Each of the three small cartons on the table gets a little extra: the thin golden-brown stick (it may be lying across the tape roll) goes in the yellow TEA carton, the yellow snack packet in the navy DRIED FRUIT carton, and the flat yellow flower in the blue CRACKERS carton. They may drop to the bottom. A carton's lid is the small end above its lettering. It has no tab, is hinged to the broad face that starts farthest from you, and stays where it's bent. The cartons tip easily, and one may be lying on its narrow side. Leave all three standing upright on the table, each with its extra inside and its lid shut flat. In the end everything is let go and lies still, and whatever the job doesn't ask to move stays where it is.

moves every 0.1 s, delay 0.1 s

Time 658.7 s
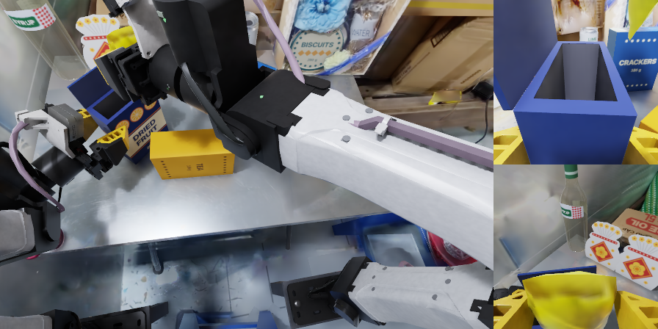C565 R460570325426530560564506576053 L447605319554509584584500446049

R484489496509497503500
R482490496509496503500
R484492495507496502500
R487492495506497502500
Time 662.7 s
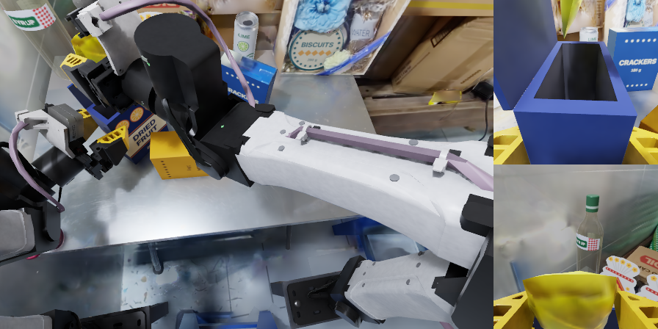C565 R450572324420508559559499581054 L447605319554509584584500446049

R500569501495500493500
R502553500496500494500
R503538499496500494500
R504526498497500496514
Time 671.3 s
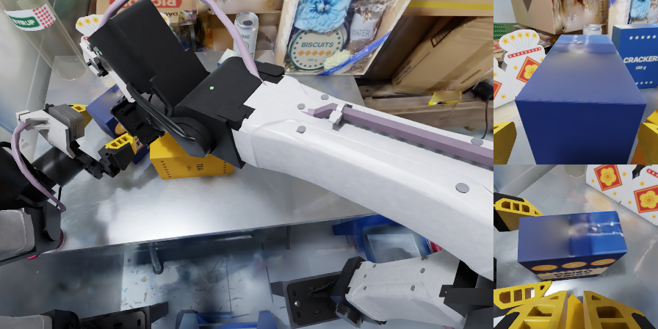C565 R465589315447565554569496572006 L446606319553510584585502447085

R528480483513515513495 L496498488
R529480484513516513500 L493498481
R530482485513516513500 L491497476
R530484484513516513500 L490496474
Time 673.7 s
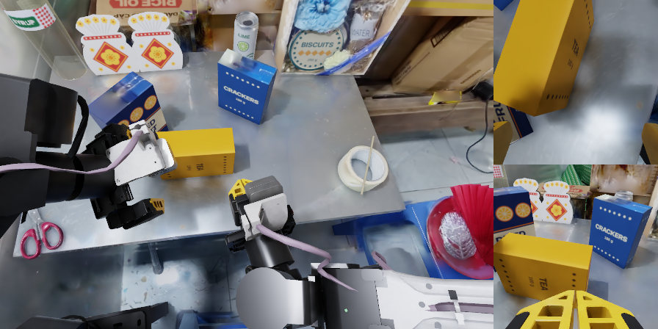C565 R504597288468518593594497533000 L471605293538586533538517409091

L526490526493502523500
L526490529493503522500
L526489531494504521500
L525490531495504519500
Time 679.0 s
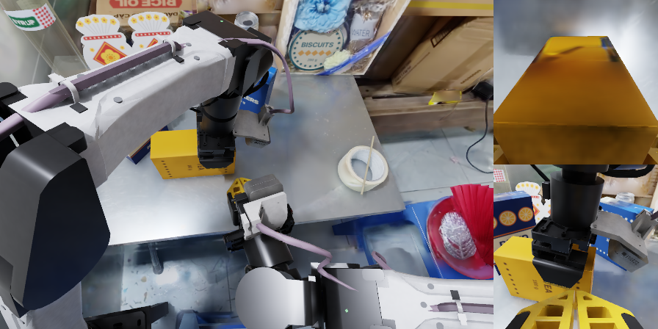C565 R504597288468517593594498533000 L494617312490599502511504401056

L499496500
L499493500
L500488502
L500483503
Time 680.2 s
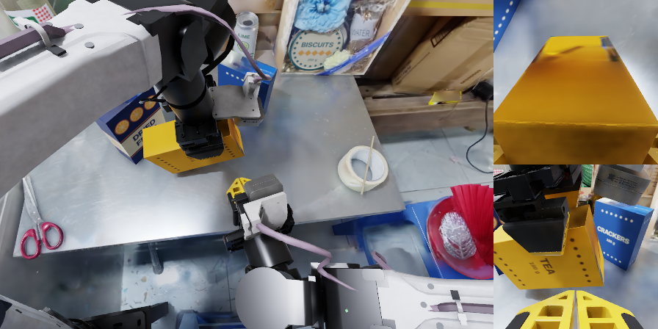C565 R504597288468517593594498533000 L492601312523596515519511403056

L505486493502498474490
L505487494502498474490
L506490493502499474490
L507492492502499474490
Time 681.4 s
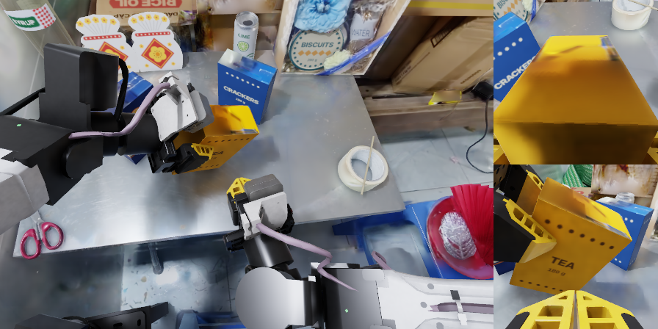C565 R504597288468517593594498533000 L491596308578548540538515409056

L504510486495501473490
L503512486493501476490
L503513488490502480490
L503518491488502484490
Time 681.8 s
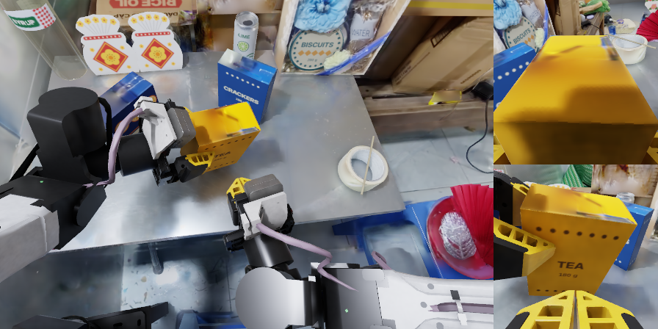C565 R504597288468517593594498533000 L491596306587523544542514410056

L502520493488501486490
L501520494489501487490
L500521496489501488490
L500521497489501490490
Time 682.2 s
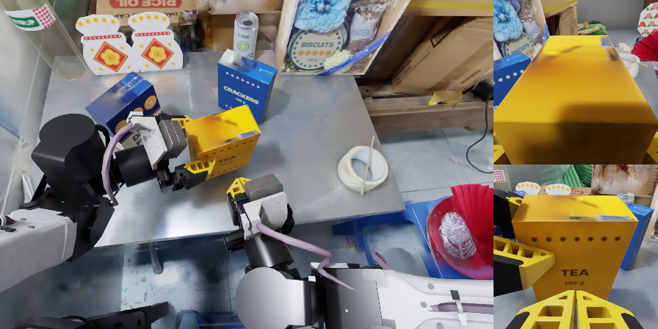C565 R504597288468517593594498533000 L492598304589511543542510410056

L500519498488500493490
L500515499489500496490
L499511500492500498490
L500510501494501499490
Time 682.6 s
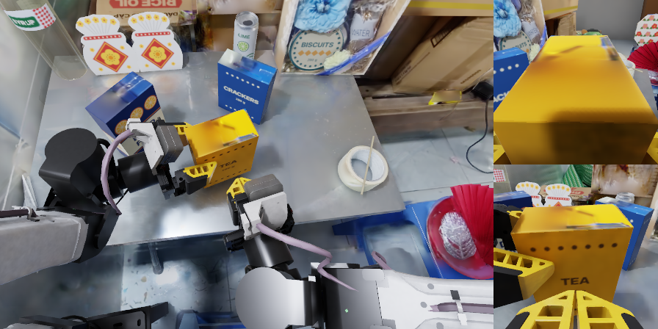C565 R504597288468517593594498533000 L492600303590509543543503410056

L500509501495501499490
L500509501495501499490
L499507501496500499490
L499504501
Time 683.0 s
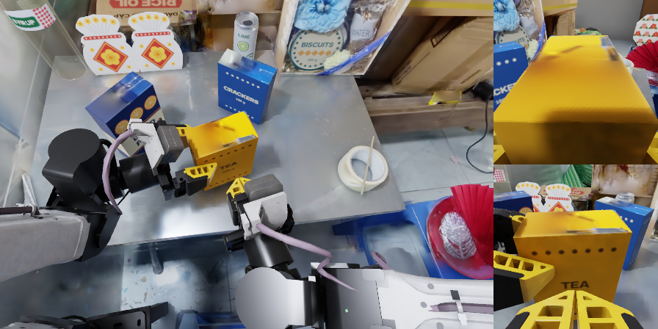C565 R504597288468517593594498533000 L492602303590510542543499410056

hold
hold
hold
hold
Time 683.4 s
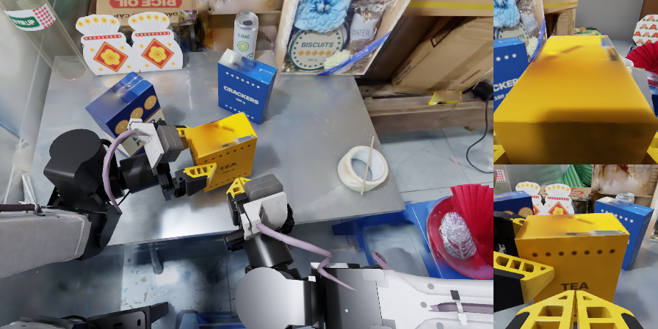C565 R504597288468517593594498533000 L491603303590510542543498410056

hold
R498502507 L500505500
R495504514 L500509500
R496506512499500498500 L500510499
R495512511499499494500 L500510498
R495510511499499496500 L500508499
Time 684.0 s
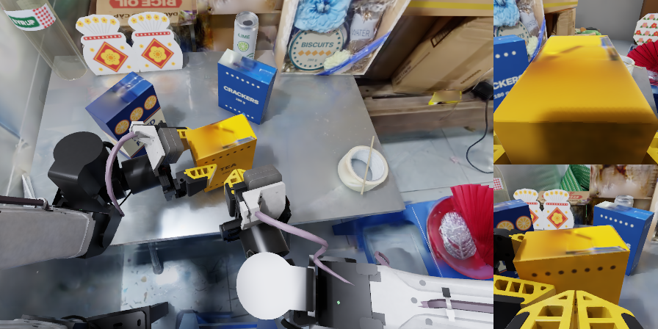C565 R502596292469516594595501532000 L491605304590509542543498410056

R495509512499499497500 L500508499
R496508508499498497500 L500507499
R496507506499498497500 L500505499
R496506506 L500504499
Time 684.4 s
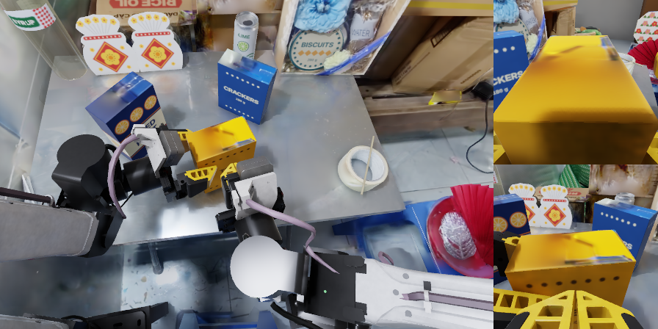C565 R501598295470518594595499531000 L491606304590510542543498410056

R496506508 L500505499
R497505506 L500504498
R497504505 L500504498
R497504505 L500502498
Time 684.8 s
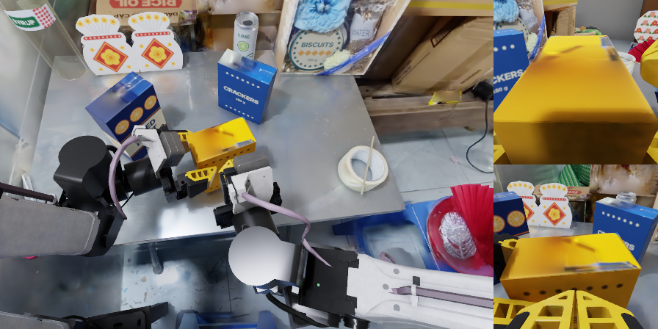C565 R500599297470518594595498531000 L491607304590509542543498410056

R498503504 L500502499
R498503502 L500502499
R499502501 L500502499
R499502501
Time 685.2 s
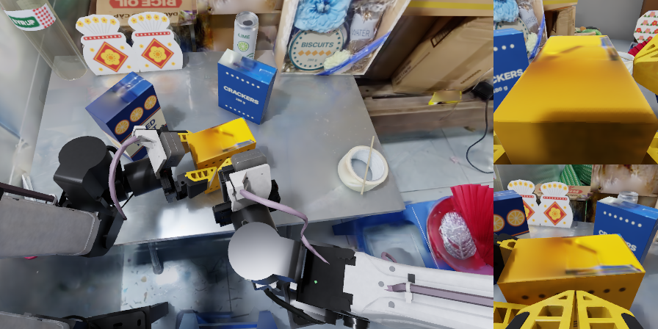C565 R500599298469519593595498532000 L491607304590510542543498410056

hold
hold
hold
hold
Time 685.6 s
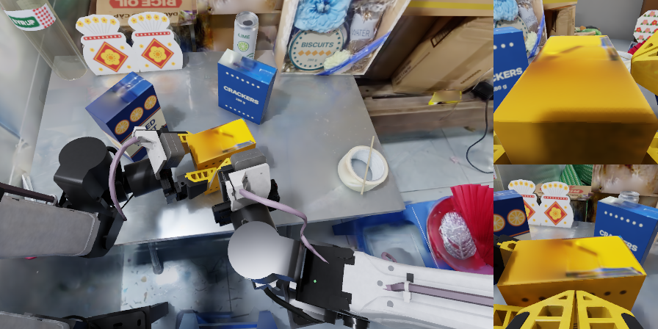C565 R500599298469519593595498532000 L491608303590510542543498410056

hold
hold
R500498504499500501500
R500495508500499502500
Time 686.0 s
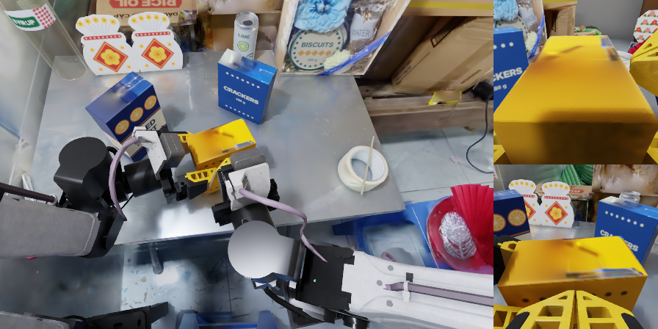C565 R500600299469519593595498532000 L491608303590510542543498410056

R498495508500497502500
R495495506500495501500
R494497503500495500500
R495497501500496500500
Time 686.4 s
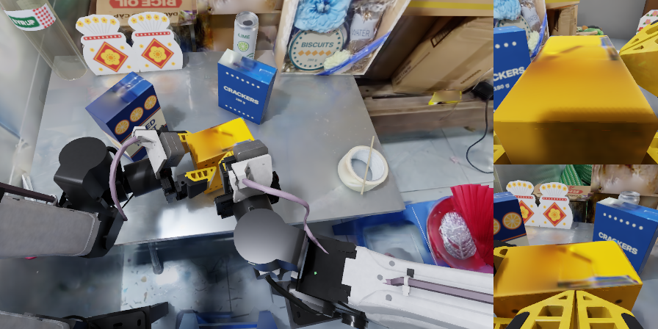C565 R500599301468519593594498533000 L491608304589510544544498410056

R496497500500497500500 L501499497
R496497499 L501499497
R496497499 L501499497
R497497499 L502499497
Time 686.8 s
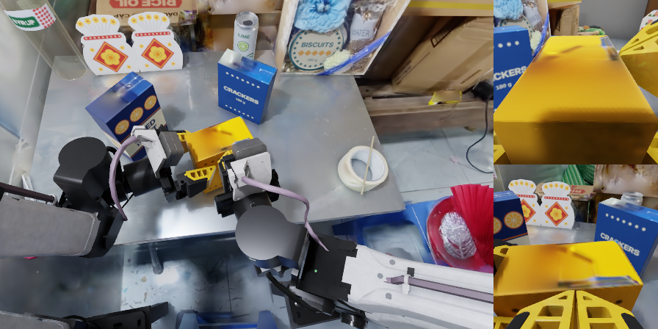C565 R500599302467519592594498534000 L491608304589510544545498411056

R497497500 L501499497
R498496500 L501499498
R498497500 L501499498
R499497500 L501500498
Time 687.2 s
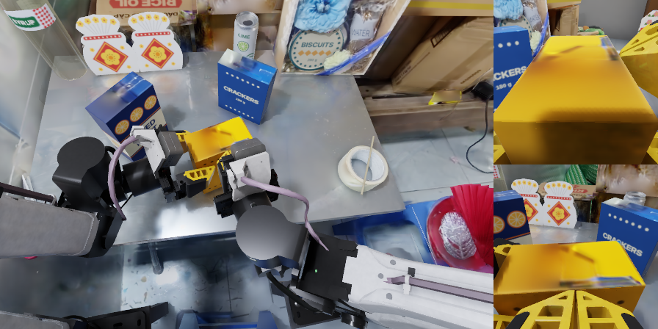C565 R499599301465520592593498536000 L491608304589510544544497410056

R499497500
R499498500
L501500498
L501500498
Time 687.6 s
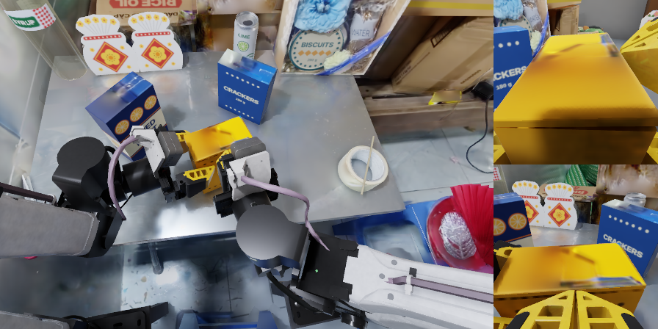C565 R499599301465519592593498536000 L490608304589510544544497410056

L501500498
hold
L501500499
L501500499
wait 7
R498494501501500502500
R496489502501500503500
R494485503502500504500
R493484503502500504500 L502500499
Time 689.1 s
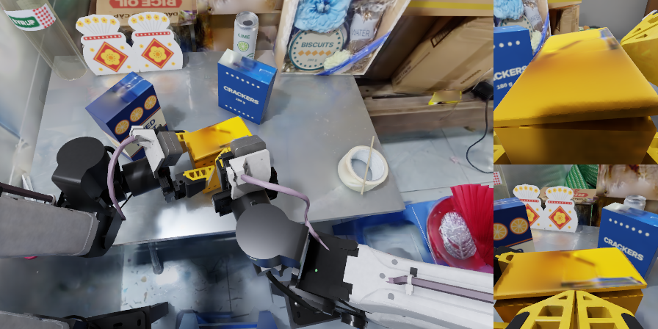C565 R498596302465517592594501535000 L490608304589510544545497411056

R495487503501500503500 L502500498
R497491503501500502500 L502500499
R501495504500501501500
R504497507500502500500 L498500505500497500490
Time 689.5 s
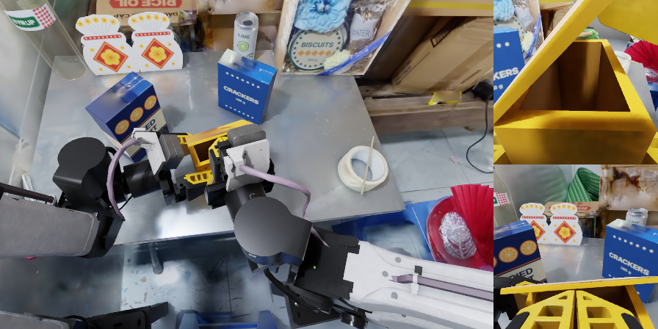C565 R496590303464513592593505535000 L492608302592509538539498408056

R506496508500504500500 L494500509500494500490
R508499508500504500500 L494500510500494500490
R508501507500504499500 L494501509499494501490
R507503505500503499500 L495501508499495500490
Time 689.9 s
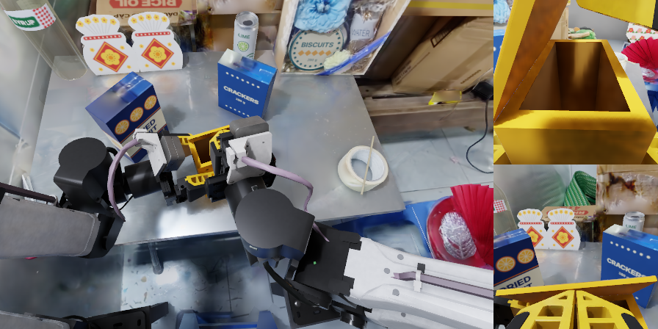C565 R497588305467512594594507533000 L492607302591509540540499408056

R505503503 L497501506499496500490
R504503502 L498500504
R504504502 L499500502
R504504502
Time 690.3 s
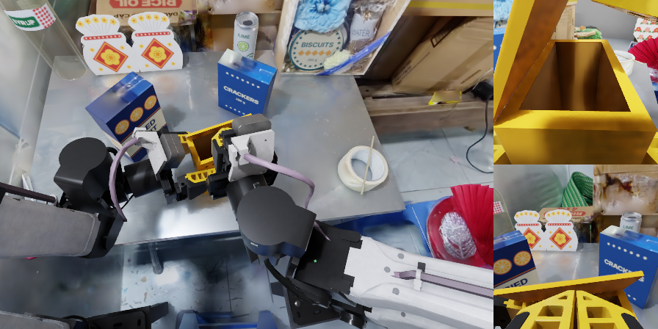C565 R497588306467512594595507532000 L491608303590510543543499410056

R503504501
R503504501
R502504500
R502503500
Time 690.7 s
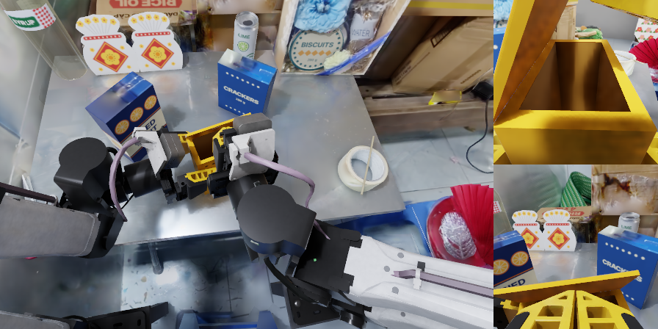C565 R498588306468512594595506531000 L491608304590510543543498410056

R501504499
R501503499
R501504499
R501504499
R501504499
R501503499
R501502499
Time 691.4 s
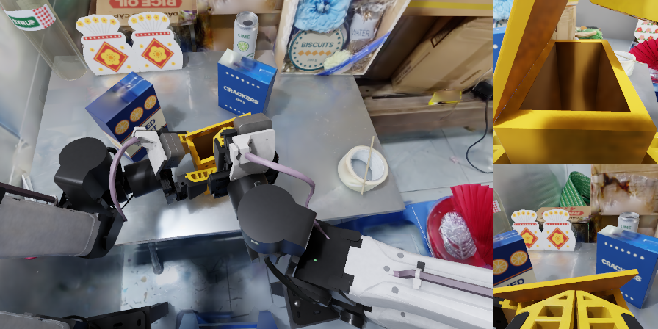C565 R498588306468512594595506531000 L491608304590510543543498410056

R500502500
hold
hold
hold
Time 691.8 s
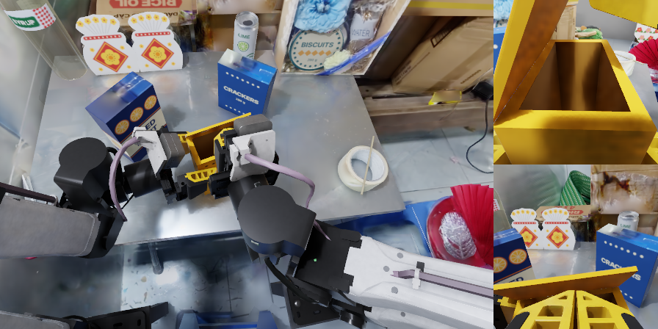C565 R498589306468512594595506531000 L491608304590510543543498410056

hold
R499500506500501498500
R498500511500501496500
R495499515499502496500
R492494514499502499500
R490488513
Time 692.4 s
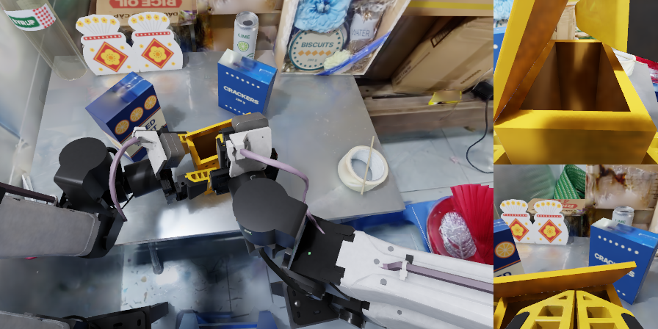C565 R499592309472516595596500528000 L491608304590510543543498410056

R491487511500502502500
R491488511500502502500
R491488511500503503500
R493488509501502504500
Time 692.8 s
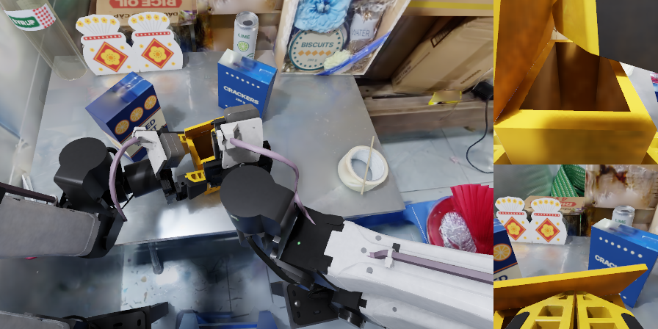C565 R497592312474518595596499527000 L491608304590510543543498410056

R494488508501502504500
R494487508501502504500
R494486507501502505500
R495486506501501505500
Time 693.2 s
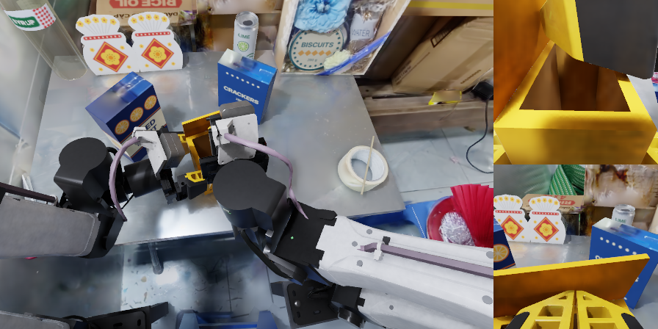C565 R496593313475519595597498526000 L491608304590510543543498410056

R496486505501501505500
R496486505501501505500
R496486504501501505500
R496486504501501505500
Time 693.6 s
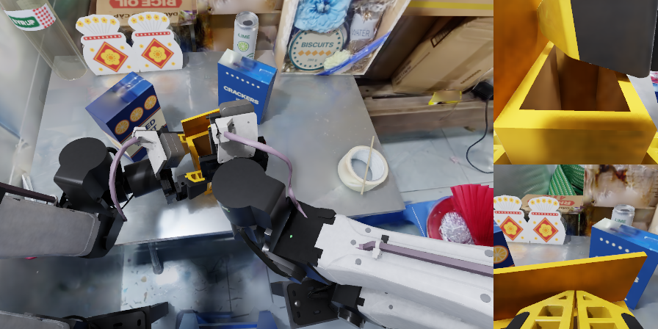C565 R496592314475518595597500526000 L491608303590510543543498410056

R497490503501501503500
R498495502
R500498501
hold
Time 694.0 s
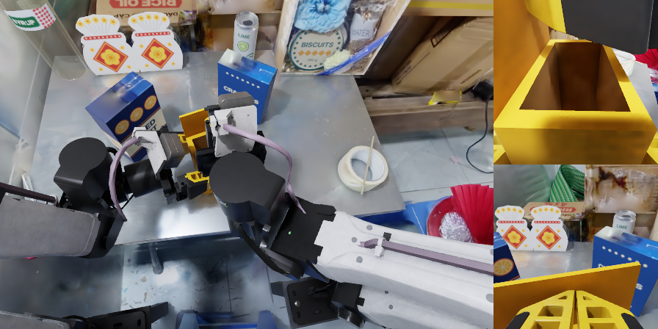C565 R495589314475516595597502525000 L491608303590510542543498410056

hold
hold
R504493493
R507485485
R513475481494502503540
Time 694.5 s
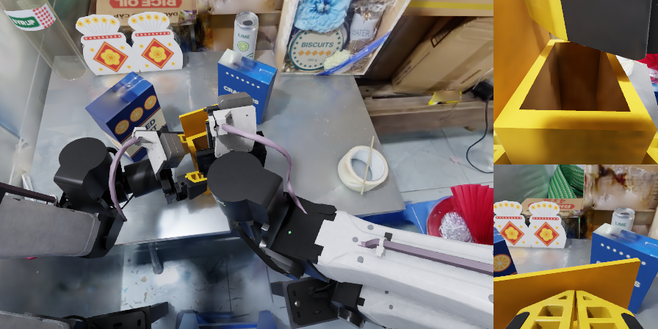C565 R497591313477520595597498524000 L491608303590510542543498410056

R514468480487503507540
R519470485483505512526
R520475489482507516505
R524489494480507515500
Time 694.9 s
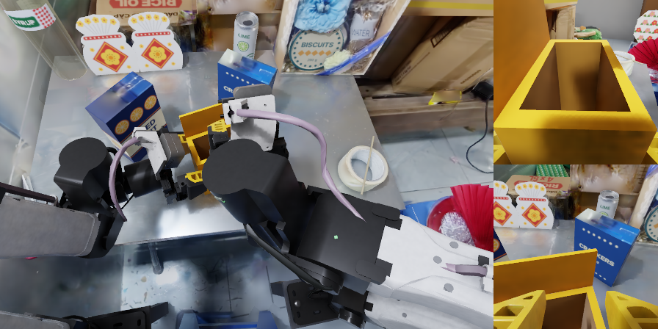C565 R505584308483539590598498520043 L491608303590510542543498410056

R527498498479507514500
R529505500478506512500
R529509500478504511500
R515507498485500510500
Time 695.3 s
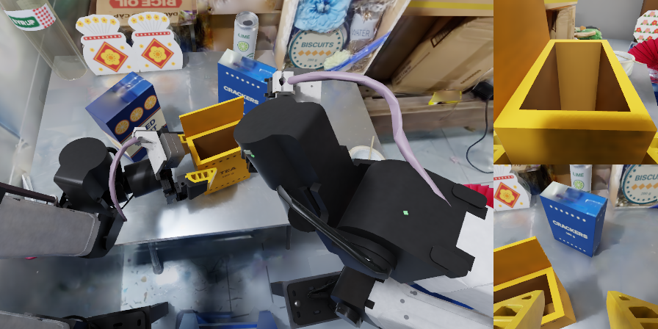C565 R519586309492559580600507505043 L491608303590510542543498410056

R513510498485499509500
R519513498483499506500
R517510499486499505500
R515512499485498504500
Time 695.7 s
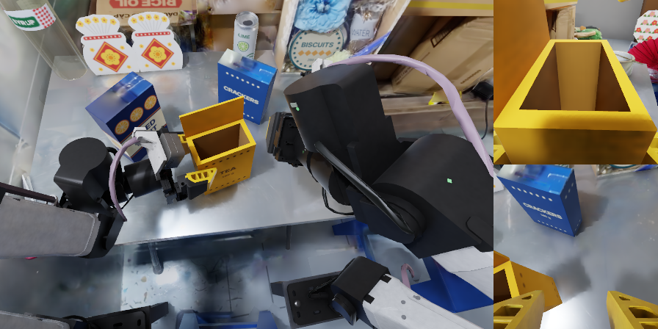C565 R528590309493572569599513496043 L491608303590510542543498410056

R519515500483498503500
R517514501486497503500
R517515501485496503500
R520517500483496503500
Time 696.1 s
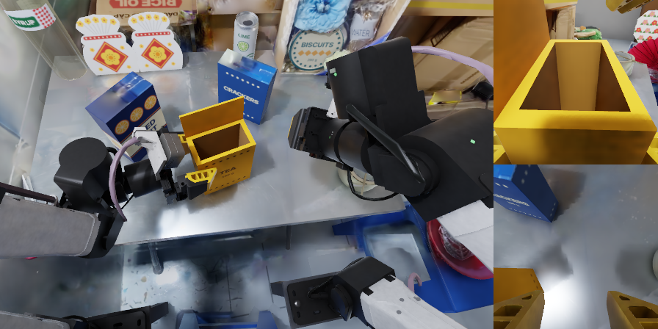C565 R537595309495583556598514488043 L491608303590510542543498410056

R517513501486496503500
R517513502486496503500
R521514503485497503500
R518513503487497503500
